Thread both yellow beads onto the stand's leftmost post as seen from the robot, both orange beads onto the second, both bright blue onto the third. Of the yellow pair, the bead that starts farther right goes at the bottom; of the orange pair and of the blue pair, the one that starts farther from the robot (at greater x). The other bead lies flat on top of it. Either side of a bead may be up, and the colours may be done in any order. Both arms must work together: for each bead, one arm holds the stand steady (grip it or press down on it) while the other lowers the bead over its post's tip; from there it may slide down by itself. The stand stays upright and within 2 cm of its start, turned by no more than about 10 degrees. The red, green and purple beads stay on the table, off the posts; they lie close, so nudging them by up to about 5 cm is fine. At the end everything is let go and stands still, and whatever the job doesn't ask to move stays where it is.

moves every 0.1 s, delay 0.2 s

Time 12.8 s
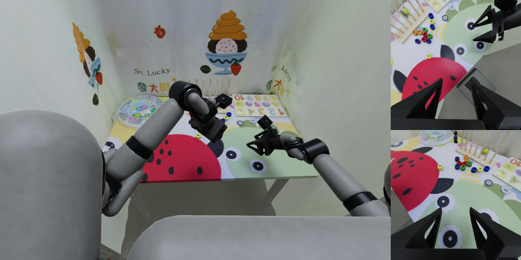C547 R561647371444561556570500571059e598594259 L517616353533589532570500429059e451587286

B519498500
B519498500
B519498500
B519497500
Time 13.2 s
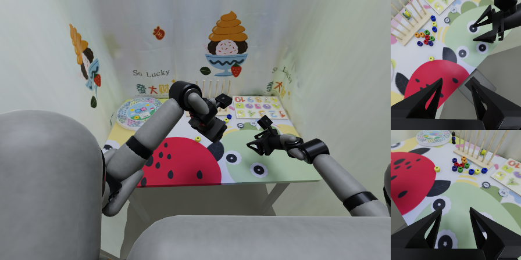C546 R561644376444561556571500571059e597592263 L517614358533589532570500428059e450584291

B519497500
B519497500
B519498500
B519498500
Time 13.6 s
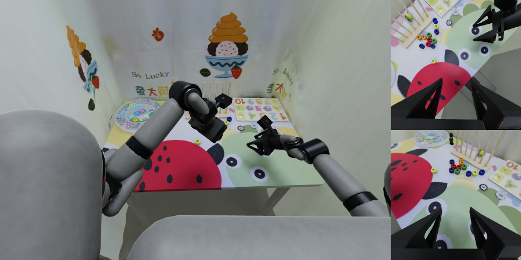C546 R561646370444561556571500571059e597594257 L517616352533589532570500429059e450586285

B519498500
B519498500
B519498500
B519498500
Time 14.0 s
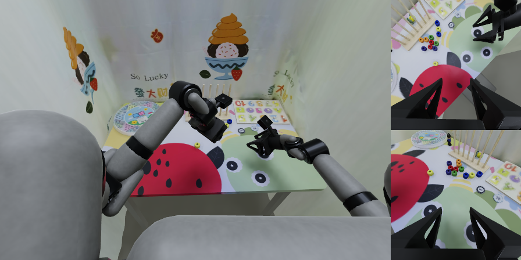C546 R560648374444561556570500571059e597596261 L516617356533589532570500429059e450588289

B519498500
B519498500
B519498500
B519498500
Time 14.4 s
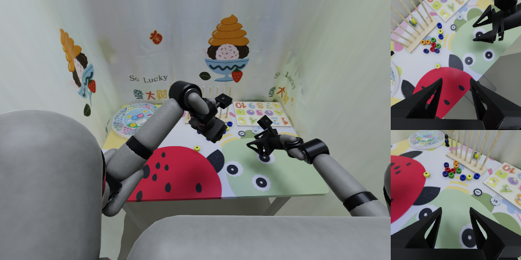C546 R560647373444561556571500570059e596595260 L516616356533589532570500428059e449587289

B519498500
B519498500
B519498500
B519498500
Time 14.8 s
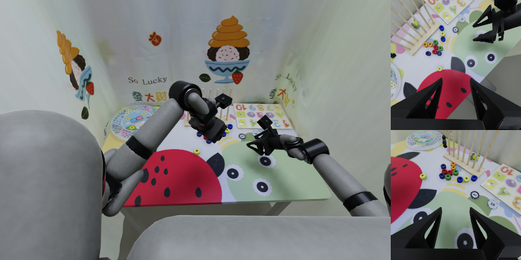C546 R558649373444561556571500571059e595596260 L514618355533589532570500429059e447589288

B518498500
B518498500
B518498500
B519498500
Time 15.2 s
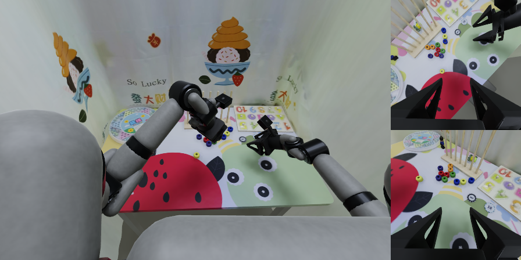C546 R561647375444561555570500571059e599595262 L518617357533589533571500429059e451587290

B519497500
B519497500
B519497500
B519498500
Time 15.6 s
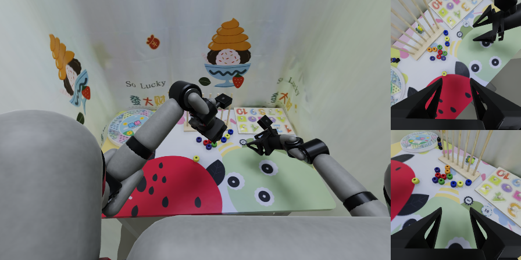C546 R563646374444561556571500571059e599593261 L519615356533589532570500429059e452585289

B519498500
B519498500
B519498500
B519498500
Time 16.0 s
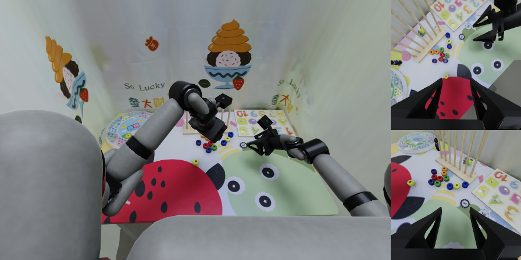C546 R560647372444561556571500571059e597595259 L516617354533589532570500429059e450587288

B519498500
B519498500
B519498500
B519498500
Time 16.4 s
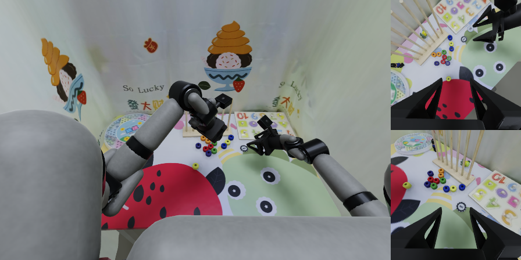C546 R560645372444561556571500570059e596592259 L516614355533589532569500428059e449584288

B519498500
B519498500
B519498500
B519498500
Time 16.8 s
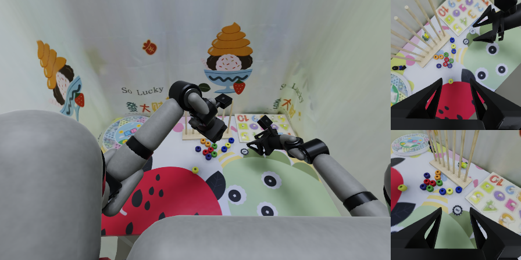C546 R559647374443561555570500571059e597594262 L516616356533589533571500429059e450586289

B519498500
B519498500
B519498500
B519498500
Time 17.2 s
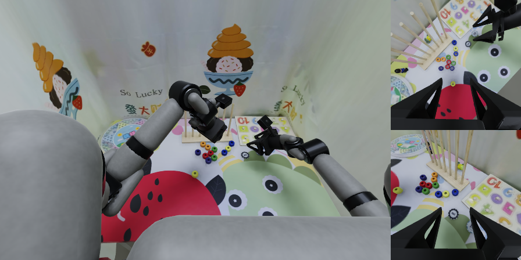C546 R560646374444561555570500571059e597593261 L516615356533589532571500429059e450586288

B519498500
B519497500
B514498500
B509498500
